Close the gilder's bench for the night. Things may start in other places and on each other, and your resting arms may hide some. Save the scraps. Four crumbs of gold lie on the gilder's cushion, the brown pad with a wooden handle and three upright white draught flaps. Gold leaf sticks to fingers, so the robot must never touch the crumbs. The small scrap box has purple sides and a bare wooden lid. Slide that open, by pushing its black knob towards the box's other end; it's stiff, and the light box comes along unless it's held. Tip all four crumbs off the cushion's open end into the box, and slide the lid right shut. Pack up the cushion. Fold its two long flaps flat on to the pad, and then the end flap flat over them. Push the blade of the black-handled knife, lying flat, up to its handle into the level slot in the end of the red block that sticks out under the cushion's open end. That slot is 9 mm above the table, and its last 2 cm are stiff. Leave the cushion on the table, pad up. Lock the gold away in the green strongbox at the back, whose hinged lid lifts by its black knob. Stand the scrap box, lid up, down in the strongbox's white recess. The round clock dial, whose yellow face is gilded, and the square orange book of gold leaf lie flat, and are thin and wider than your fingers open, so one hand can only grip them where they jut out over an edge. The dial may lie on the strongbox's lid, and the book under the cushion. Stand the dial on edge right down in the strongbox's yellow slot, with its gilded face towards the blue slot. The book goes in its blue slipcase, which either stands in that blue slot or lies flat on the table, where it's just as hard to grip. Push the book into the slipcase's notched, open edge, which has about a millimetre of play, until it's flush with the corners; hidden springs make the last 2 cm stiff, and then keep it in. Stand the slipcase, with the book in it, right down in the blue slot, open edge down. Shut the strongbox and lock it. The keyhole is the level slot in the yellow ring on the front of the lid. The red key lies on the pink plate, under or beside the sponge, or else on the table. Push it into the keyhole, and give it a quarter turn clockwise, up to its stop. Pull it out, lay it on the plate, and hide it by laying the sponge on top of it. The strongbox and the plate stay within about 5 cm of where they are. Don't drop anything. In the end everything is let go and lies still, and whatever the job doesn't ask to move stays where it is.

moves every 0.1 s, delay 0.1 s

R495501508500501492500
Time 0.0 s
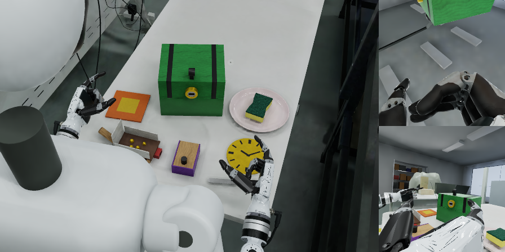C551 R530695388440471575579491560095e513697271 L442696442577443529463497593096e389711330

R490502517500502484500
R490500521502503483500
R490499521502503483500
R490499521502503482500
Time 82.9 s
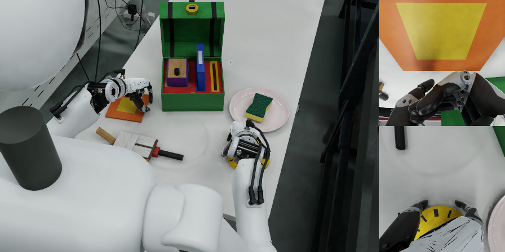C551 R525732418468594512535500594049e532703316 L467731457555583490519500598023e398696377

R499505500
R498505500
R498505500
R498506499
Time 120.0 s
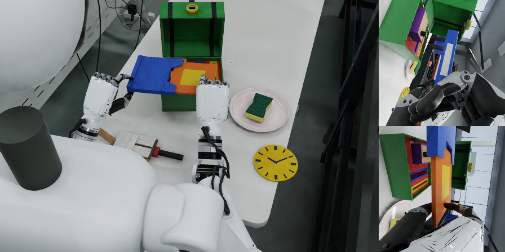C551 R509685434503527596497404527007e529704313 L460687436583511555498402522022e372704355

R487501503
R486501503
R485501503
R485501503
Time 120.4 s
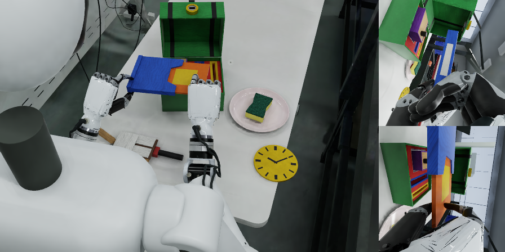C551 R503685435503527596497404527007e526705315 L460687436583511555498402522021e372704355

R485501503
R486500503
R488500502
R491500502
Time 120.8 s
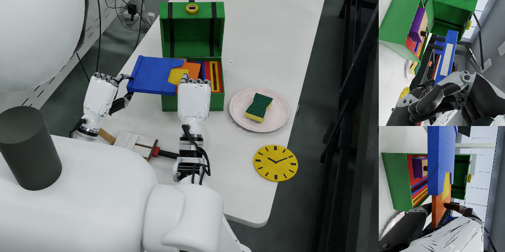C551 R498685436503527596497404527007e523706317 L460687436583511555498402522021e372704355

R495501501
R496501501
R495501501
R494500501
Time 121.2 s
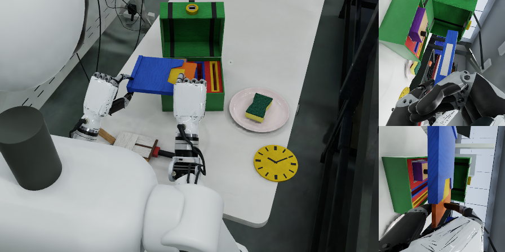C551 R495685436503527596497404527007e521707318 L460687436583511555498402522021e372704355

R493500502
R494500502
R497500501
hold
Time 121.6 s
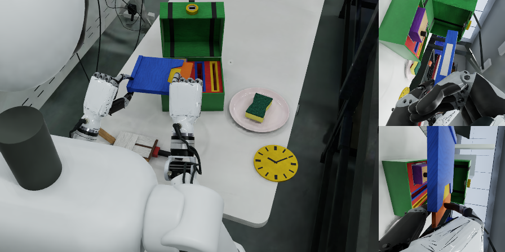C551 R493685437503527596497404527007e519707319 L460687436583511555498402522021e372704355

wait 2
R500501500500499500532
R500500500500499500532
R501500500499500500516
R501500500500500500505
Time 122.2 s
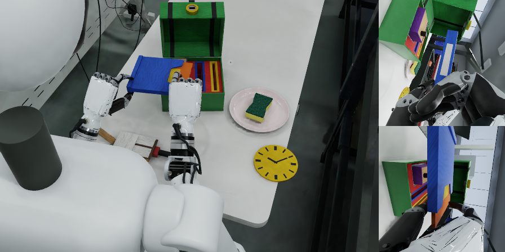C551 R492685437503527596497404527025e519707319 L460687436583511555498402522021e372704355

hold
hold
hold
R508503499
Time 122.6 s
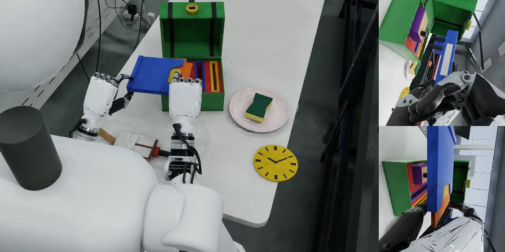C551 R493685437503527596497404527026e519707319 L460687436583511555498402522021e372704355

R513504498500498500500
R514506497
R509504498
R507503500501493501500
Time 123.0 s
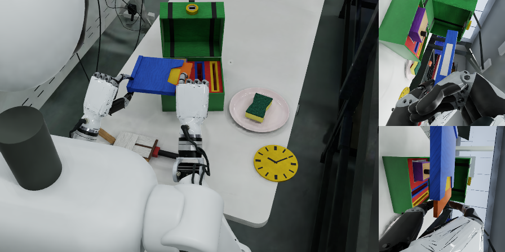C551 R497686436501526596497404527026e523706317 L460687436583511555498402522021e372704355

R507503500503488502500
R508502500502493499500
R506501501502492500500
R506500501503487501500
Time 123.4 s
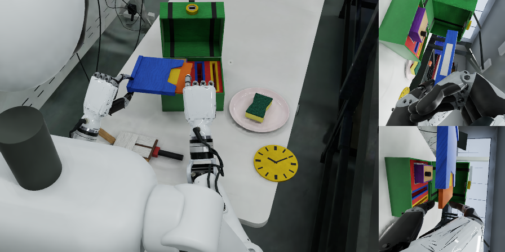C551 R499687436488524596496403523026e528704317 L460687436583511555498402522021e372704355

R508501502503490500500
R508500502503490500500
R507500502503487501500
R509500502503491500500
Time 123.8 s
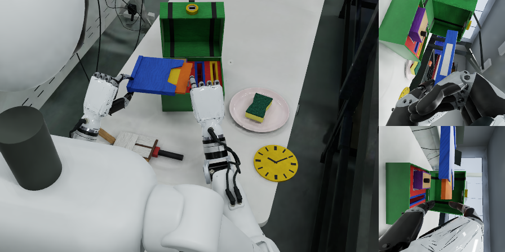C551 R500688437470519593495402519026e534701320 L460687436583511555498402522021e372704355

R506499502502497499500
R501499501
hold
hold
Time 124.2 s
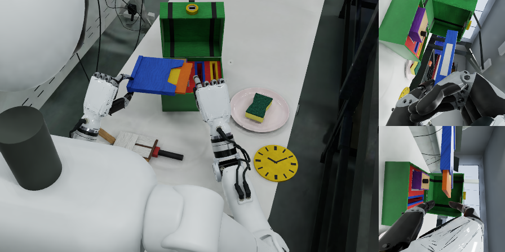C551 R502688437465518592493402516027e537699322 L460687436583511555498402522021e372704355

hold
R500500500500500500471
R500500500500500500471
R500500500500500500495
hold
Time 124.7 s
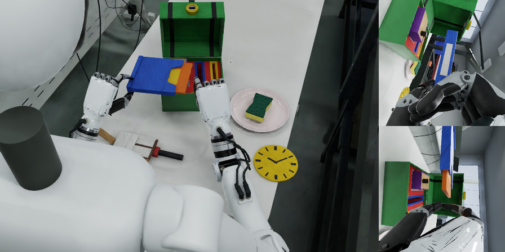C551 R502687437465517592493402516000e537699322 L460687436583511555498402522021e372704355

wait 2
R495497500
R490494500500501501500
R485495501
R482500501
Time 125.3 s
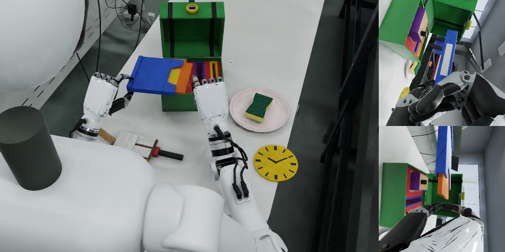C551 R500686437466517592494402516000e536700322 L460687436583511555498402522021e372704355

R485500502
R488499502
R490499501
R490499501
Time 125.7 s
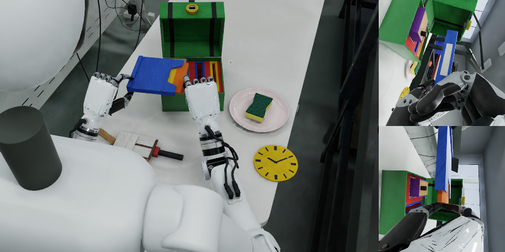C551 R495687438466517592494402516000e533701323 L460687436583511555498402522021e372704355

R490499501
R490499501
R490499500
R490500500
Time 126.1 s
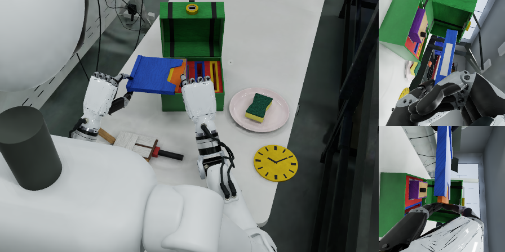C551 R493686439467517593495401516000e531702324 L460687437582511556498402521021e372704355

R491499500
R491500500
R494499500
R494499499
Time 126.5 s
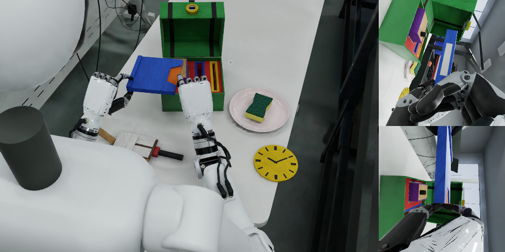C551 R491687439467517593495401516000e531702324 L460687437583510555498402521021e372704355

R494500499
R494500499
R494500499
R494500499
R494500499
R495500499
R509501495500500500540
R523501492499500500540
R535502490499501499525
R523503493499501499508
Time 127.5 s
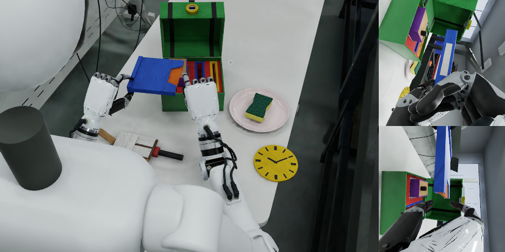C551 R497686437467517593495402517033e533701322 L460687436583511555498402522021e372704355

R520509490498503499500
R525512485497505500500
R530516481496507500500
R518511487497504500500
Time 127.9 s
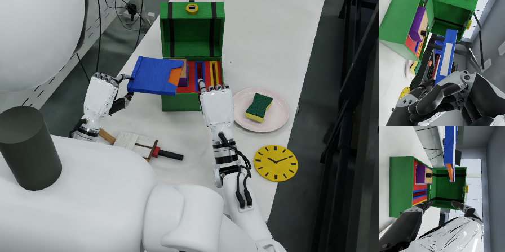C551 R507689433472520594495402519036e537700316 L460687436583511555498402522021e372704355

R517512487497504500500
R524513484497505500500
R529517481496506500500
R519512487497504499500
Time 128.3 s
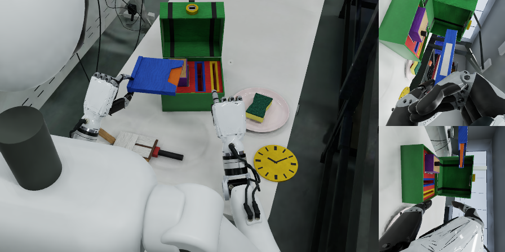C551 R516694428478524595497403523036e539698309 L460687436583511555498402522021e372704355

R518512486497504499500
R524513483496506500500
R528516481495507500500
R518512487497504500500
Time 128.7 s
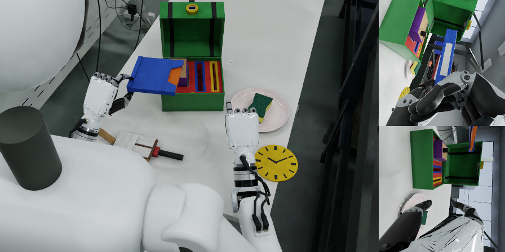C551 R525699422486528595498404528036e541697302 L460687436583511555498402522021e372704355

R518512486497504500500
R525514483496506500500
R529517481496507500500
R518512487497504500500e497499487
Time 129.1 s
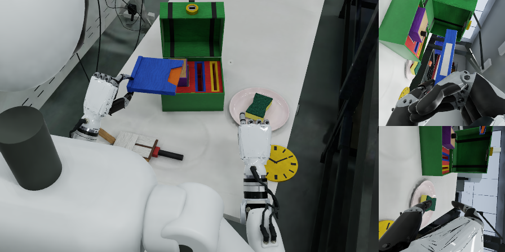C551 R534703416493532595500405532036e542695297 L460687436583511555498402522021e372704355

R518512487497504500500
R522515483496505500500
R528518480495507500500
R519512487497505500500
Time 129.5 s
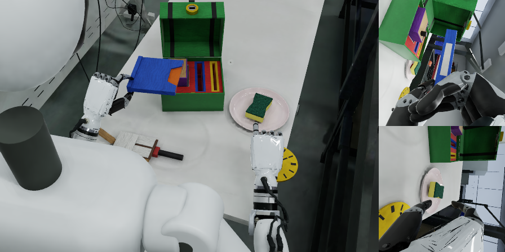C551 R542707411498535594502406535036e542694292 L460687436583511555498402522021e372704355

R518513487497504500500
R525514484497505500500
R529516481496506500500
R518511487497504500500
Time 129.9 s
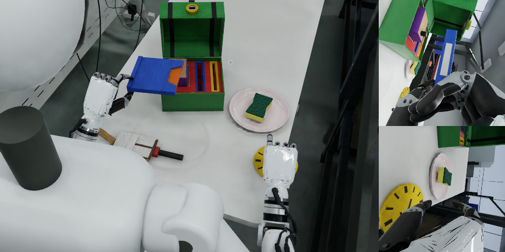C551 R553713405506539592505408539036e542692288 L460687436583511555498402522021e372704355

R518512486497505499500
R525513483496506500500e494500491
R527515482496506500500
R515514487497504500500
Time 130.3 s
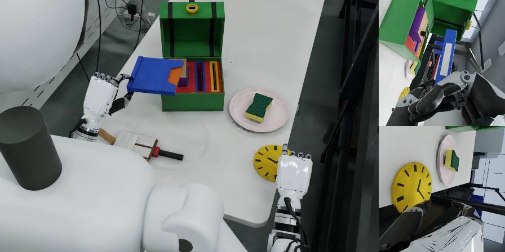C551 R562717399513543589507410542036e542691285 L460687436583511555498402522021e372704355

R514511489497504500500
R515508489498504500500
R514508490498503500500
R512507492498503500500
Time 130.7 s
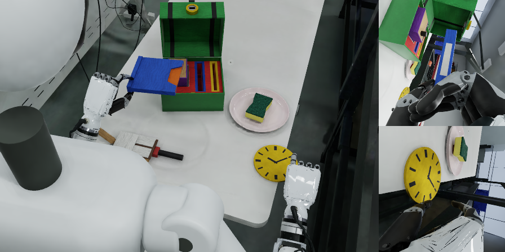C551 R568722395517546587510411545036e541691284 L460687436583511555498402522021e372704355

R510505493
R508504494499502500500
R507503495e494503498
R507503496499502500500e493504498
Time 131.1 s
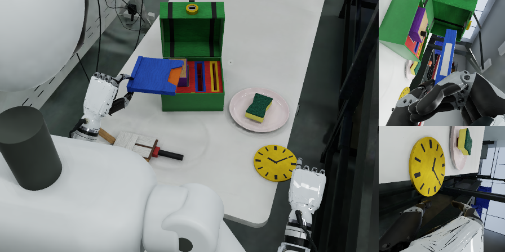C551 R572723393520547586510412546036e541690283 L460687436583511555498402522021e372704355

R504506496
R504504496
R505503496499501500500
R503501497
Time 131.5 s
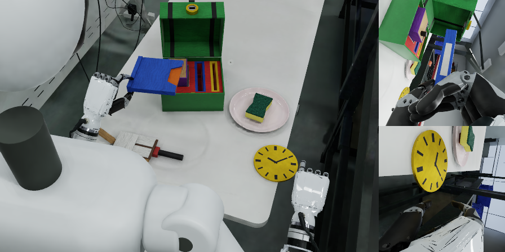C551 R573724392521548585511412547036e540691283 L460687436583511555498402522021e372704355

R502500498
hold
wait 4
R500512501
R499525502
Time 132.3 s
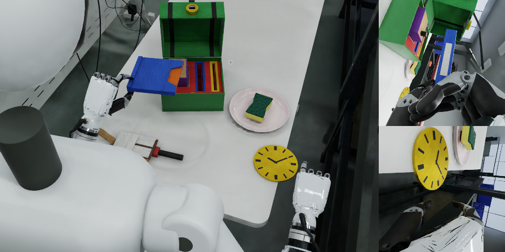C551 R574725391522549585512413547037e540692283 L460687436583511555498402522021e372704355

R495526507500501501500
R495519510
R493512512
R493507513e489511513
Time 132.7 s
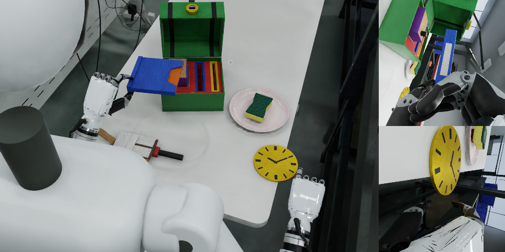C551 R573734392522549584512413547037e537695288 L460687436583511555498402522021e372704355

R492502513e489510510
R491503511
R493501510
R496500506
